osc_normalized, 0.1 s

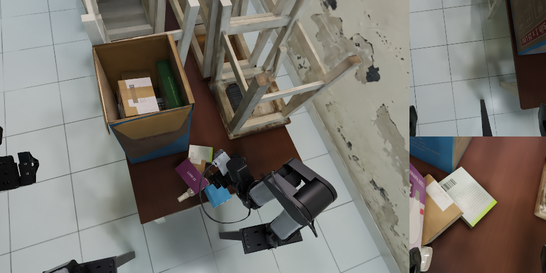R 285 -199 157, 67 19 -72, 48 -85 22, 97. L 274 353 504, 46 1 -89, 1 -100 0, 98. Camera 61 13 1082, 35 -17 -92, -19 -97 11

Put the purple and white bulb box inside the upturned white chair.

[-0.036, 0.074, -0.001, -0.002, -0.001, 0.015, -1.00, 0.000, 0.000, 0.000, 0.000, 0.000, 0.000, -1.00]
